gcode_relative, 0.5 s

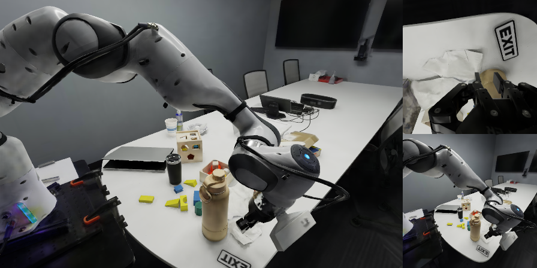R 502 -408 101, 3 35 -94, -99 12 1, 30. Camera 125 -645 640, 57 69 -44, 76 -65 -2

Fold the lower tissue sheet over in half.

G91 G1 X0.0 Y0.2 Z-0.1 A0.0 B0.0 C0.0 S30.6
